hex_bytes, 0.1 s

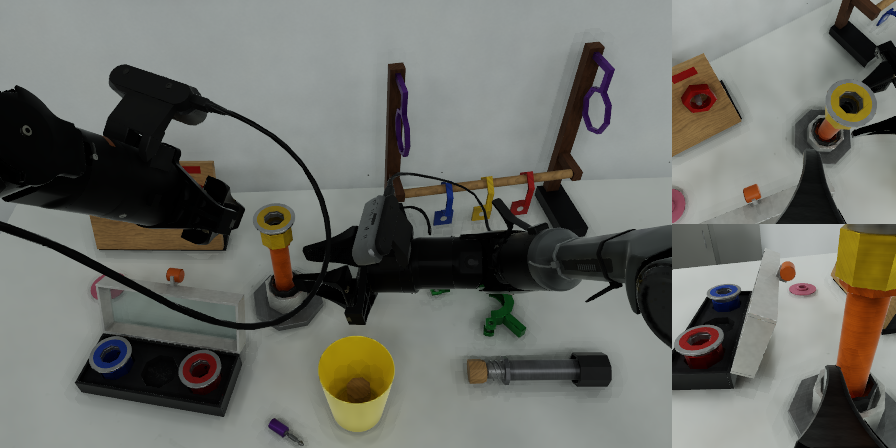R -50 507 429, -95 23 21, 22 0 98, 39. L -134 360 385, 34 76 56, 86 0 -52, 50. Camera 579, -3 71 70, 100 4 0

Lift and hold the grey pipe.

7EC84774A6CC6D873499B8008008008008008007FE
